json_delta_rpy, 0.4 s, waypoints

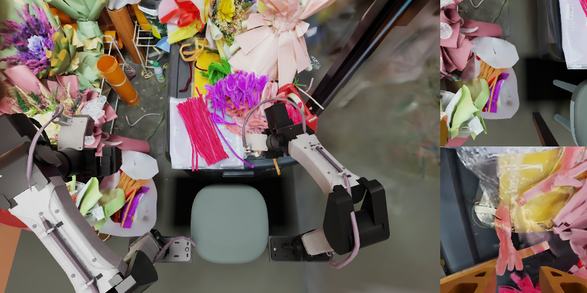R 342 -131 78, 26 8 -96, 96 4 26, 27. L 225 345 311, 43 -1 -90, -1 -100 0, 94. Camera 43 42 869, 35 -1 -94, 0 -100 1

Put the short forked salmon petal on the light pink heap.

{"right": {"position": {"x": -6.7, "y": -3.5, "z": -14.4}, "rotation": {"roll": -4.3, "pitch": 1.0, "yaw": 5.3}, "grip": 0.30}, "left": {"position": {"x": 0.0, "y": -0.2, "z": 0.1}}}
